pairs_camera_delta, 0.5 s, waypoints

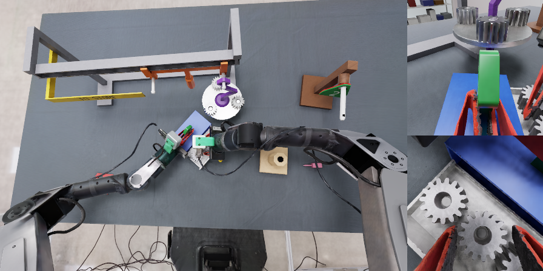R 13 36 685, -49 12 87, 0 -99 14, 46. L -49 -17 665, 66 -69 30, 75 65 -14, 10. Camera 717, -7 -15 -99

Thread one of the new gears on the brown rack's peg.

R: position x=-1 y=+2 z=-3 rotation rx=-0.3 ry=-0.1 rz=-0.2 grip=-22 | L: position x=+0 y=+0 z=+0 grip=-10
